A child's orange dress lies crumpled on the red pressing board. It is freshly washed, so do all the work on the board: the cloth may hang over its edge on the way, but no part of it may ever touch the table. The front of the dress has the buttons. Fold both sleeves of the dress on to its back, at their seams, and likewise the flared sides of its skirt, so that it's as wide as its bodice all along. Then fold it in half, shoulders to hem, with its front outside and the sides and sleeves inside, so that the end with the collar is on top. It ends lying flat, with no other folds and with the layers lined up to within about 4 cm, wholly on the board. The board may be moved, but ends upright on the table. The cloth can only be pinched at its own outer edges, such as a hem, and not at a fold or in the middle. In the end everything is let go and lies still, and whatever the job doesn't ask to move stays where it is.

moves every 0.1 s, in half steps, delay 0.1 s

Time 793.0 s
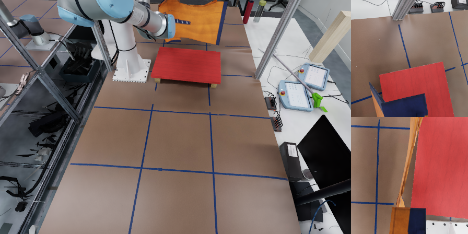C556 R492634583497600500497500400014 L577630570498593462471464412012

hold
hold
hold
hold
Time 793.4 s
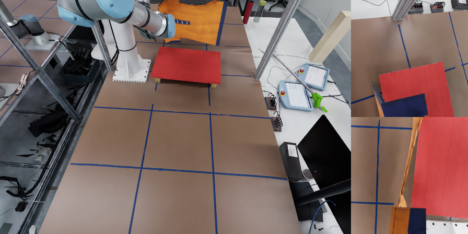C556 R492634583497600500497500400014 L577630570498593462471464412012

hold
hold
hold
hold
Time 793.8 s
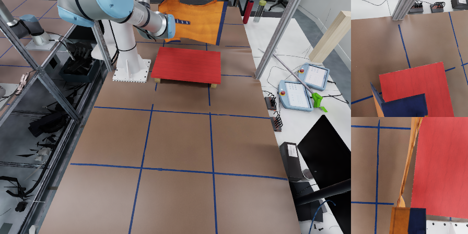C556 R492634583497600500497500400014 L577630570498593462471464412012

hold
hold
hold
hold
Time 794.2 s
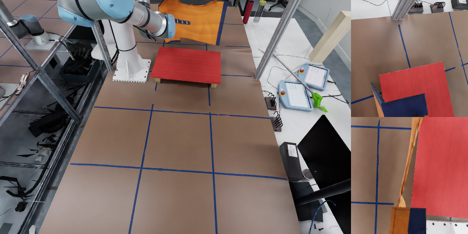C556 R492634583497600500497500400014 L577630570498593462471464412012

hold
hold
hold
hold
hold
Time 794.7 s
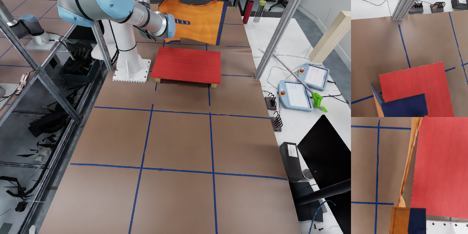C556 R492634583497600500497500400014 L577630570498593462471464412012

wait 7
R498506496 L499504494
R497512490 L499510488
R495528474 L495526474
R493542463 L493538461
R491554445 L491550445
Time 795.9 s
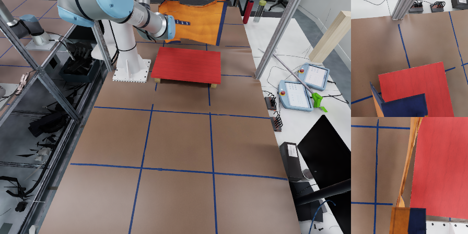C556 R492636581497600500497500400014 L577632568498593462471464412012

R489562431 L487560431
R487560411 L483558411
R485556395 L481556394
R485550377 L477550378
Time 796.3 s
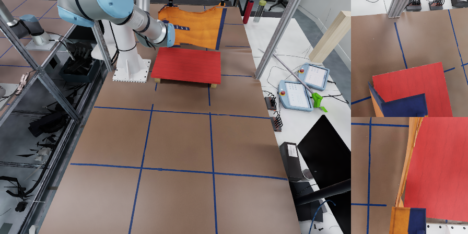C556 R491644572497600500497500400014 L575639560498593462471464412012

R485544363 L475546364
R486552359 L475556360
R486562359 L475566360
R487584365 L477590364
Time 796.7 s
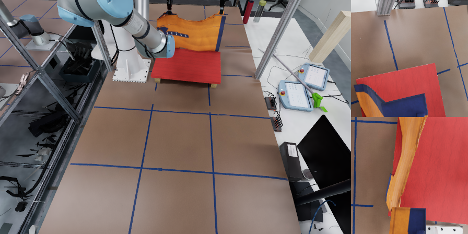C556 R489650556497600500497500400014 L572645543498593462471464412012

R488602370 L478610370502500500490
R489616376 L480626373504500500490
R489626380 L481636375
R489630382 L483642377506500499490
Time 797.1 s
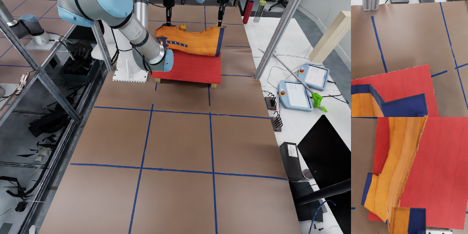C556 R488661542497600500497500400014 L570657530498593463471464411012

R490634384 L483644377506500499490
R490634386 L483644381508500499490
R490634388 L483644383510500499490
R491632394 L482642389514500498490
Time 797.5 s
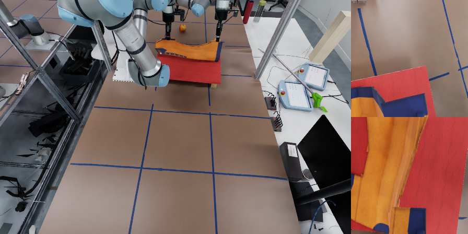C556 R487679526497600500497500400014 L568676513499594466471467410012

R490628401 L483638395516500498490
R490626406 L484636401520500496490
R491624410 L484632405524500495490
R492620416 L487628413524500495490
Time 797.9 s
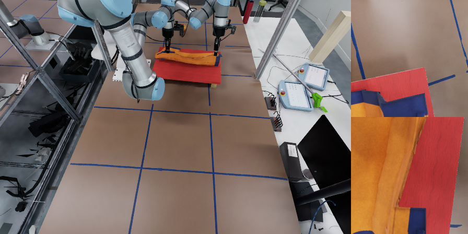C556 R486693515497600500497500400014 L566691502499596472470473408012

R492618420 L488624417524500497490
R492610433 L489616429524500497490
R493604440 L491608441522500497490
R494594454 L492596453520500498490
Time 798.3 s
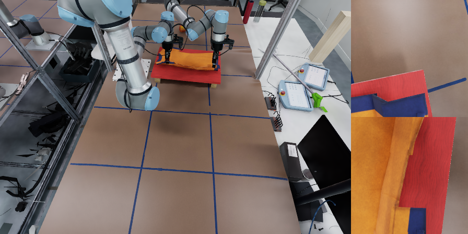C556 R486709505497600500497500400014 L565708491501599483470484406012

R493586463 L493588463518500498490
R495568472 L495568472514500498490
R496554480 L495554478512500499490
R497534488 L496534486508500499490
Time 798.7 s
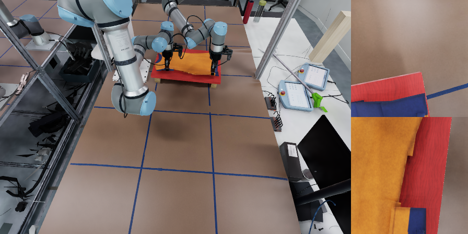C556 R485719500497600500497500400014 L564718487502600490470491405012

R497520494 L499520490
R498512498 L499510494
R498506500 L500504496
hold
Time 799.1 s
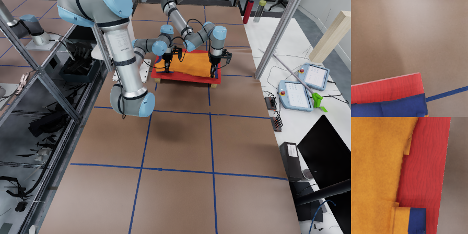C556 R485721500497600500497500400014 L564721486502600493470494405012

hold
hold
hold
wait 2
R500500500500500498519 L500500500500500500521
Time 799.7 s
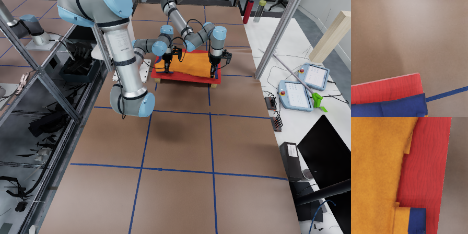C556 R485722500497600500497500400014 L564721486502600493470494405012

R500500500500500498519 L500500500500500500521
R500498500500500498519 L500500502502500500521
R500498500500500498519 L500500502504500501521
R500490500500500496518 L500498502510500503518
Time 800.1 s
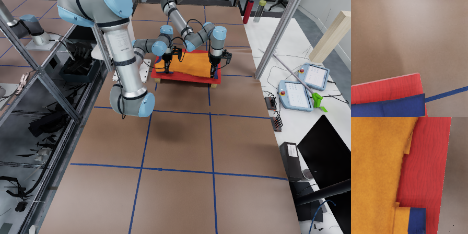C556 R485722500498600500497500400022 L564721486502600493470494405023

R500484500 L498494502517500506500
R500486500 L500494502515500504500
R500490500 L498496502510500503500
R500494500 L500496502506500501500
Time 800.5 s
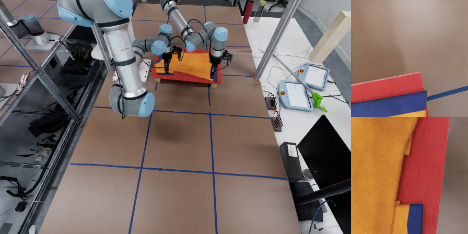C556 R485720500499600500497500400032 L564720486500600499470499405033

R500496500
hold
hold
hold
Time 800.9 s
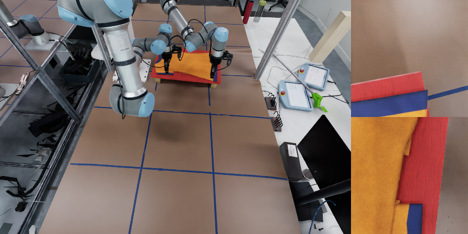C556 R485720500500600500497500400032 L564720486500600500470500405033

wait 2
R504508500 L500508496500504500500
R506514499500502498500 L499514494
R506524501 L499524492500508500500
R506532499 L499530492500508500500
R504536498 L499532494500506500500
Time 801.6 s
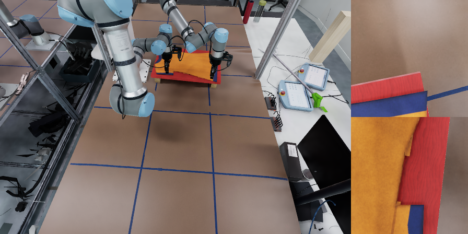C556 R485721500500600500496500400032 L564722486500600500468500405033

R502538498 L500532496
R500532498 L500528496
R500528498 L500522498
R500520498 L500514498
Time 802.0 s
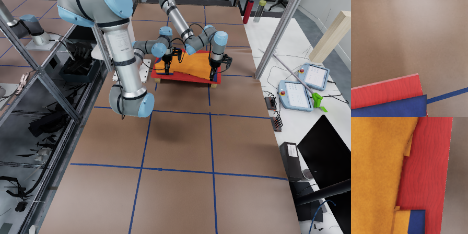C556 R486725500500600500496500400032 L564726485500600500467500406033

R500514498 L500510498
R500510498 L500506498
R500508496
R500508496
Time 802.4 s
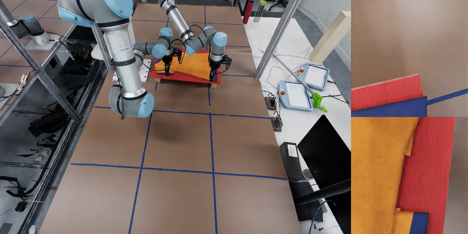C556 R486726500500600500496501400032 L564726485501600500466500406033

R500506496
R498506496
R497506494
R497502492498502502500 L498496500
R497496490 L498492500
R497496490498504502467 L498492500500500500467
R497496490498504502467 L500492500500500500467
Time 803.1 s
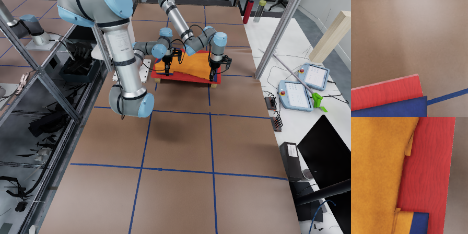C556 R486726500500600500496500400032 L564726485501600500466500406033

R499498492498502500467 L500494500498500500467
R500498496 L502496500
R500500496498500500475 L502496500498500498477
R500502496498500500477 L502498502500500498488
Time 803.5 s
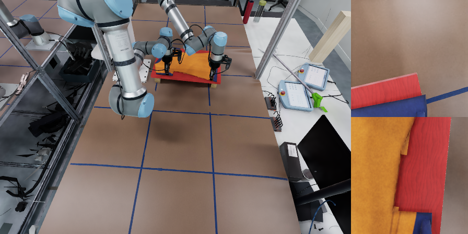C556 R485725499500600500495500400020 L563726485500600500466500406012

R500502498500500500483 L502496502500500498488
R500502500500500500488 L504498500500500500488
R500500500500500500488 L500500500
R500500500500500500488
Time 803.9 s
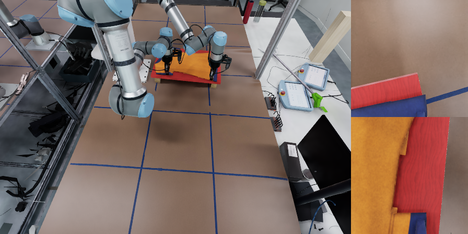C556 R485725499500600500495500400012 L563725485501600499466500406012

L500504504
L501504506
L501504506
L501504506
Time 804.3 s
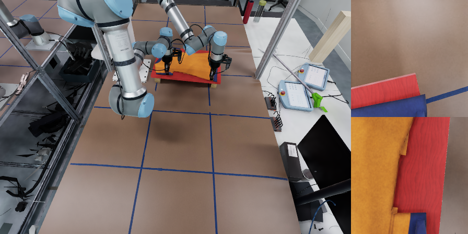C556 R485725499500600500495500400012 L563725485501600499466500406012

L500504504
hold
hold
hold
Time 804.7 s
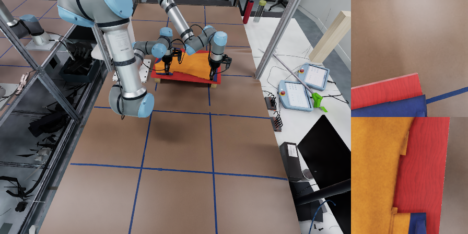C556 R485725499500600500495500400012 L563726485500600500466500406012

hold
hold
R500492502 L500490500498500500490
R500484504498500500490 L500484502496500500490
R501466508494500501490 L500466504490500501490
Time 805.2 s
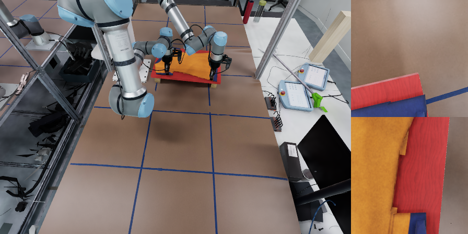C556 R485725499499600499495499400012 L563726486500600500466500406012

R501448512492498501490 L500448504486500502490
R503446512490498501490 L501448506484500504490
R503448512492498501490 L501450506486500504490
R503462510494500501490 L499462504490500503490
